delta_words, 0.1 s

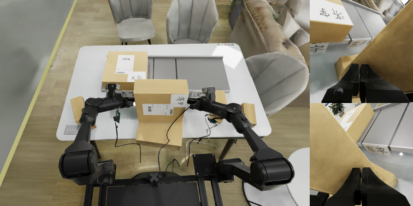R 162 724 430, -72 44 54, 69 53 49, 0. L -116 732 442, 70 51 50, 72 -52 -46, 0. Camera 954, -1 87 50, 100 1 0

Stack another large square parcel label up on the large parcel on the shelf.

R left 13 up 19 near 2 tipnear 6 ccw 4 tipleft 10 open 1 L right 16 up 22 near 9 tipnear 7 ccw 2 tipright 13
